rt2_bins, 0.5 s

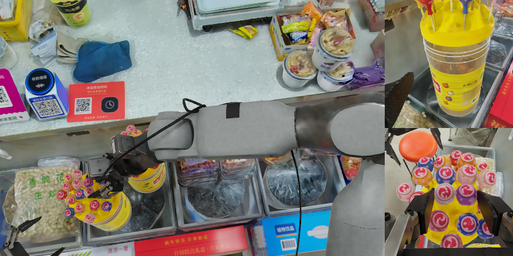R 336 271 46, -6 71 -71, 100 9 0, 51. L 256 395 -55, 54 -77 -34, -82 -58 0, 100. Camera 105 51 925, 37 -5 -93, -14 -99 0

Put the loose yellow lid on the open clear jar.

0 127 130 122 128 128 128 229 128 128 128 128 128 128 1
